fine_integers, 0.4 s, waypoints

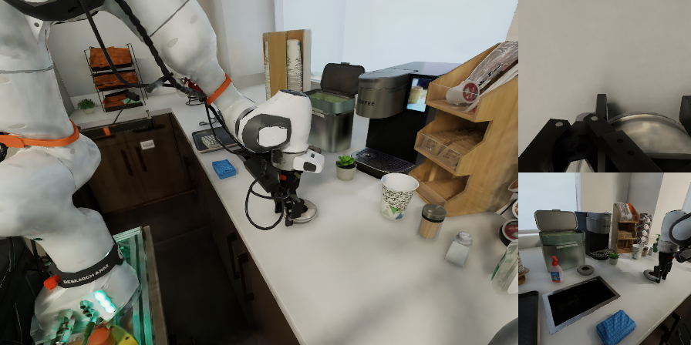R 472 -51 14, -12 1 -99, 3 100 1, 60. Camera 202 -547 484, 34 80 -49, 90 -43 -9
47188,-5137,1353,-463,-30213,-142,6005

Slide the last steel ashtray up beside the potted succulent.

50088,-5371,631,-474,-30161,-26,6000
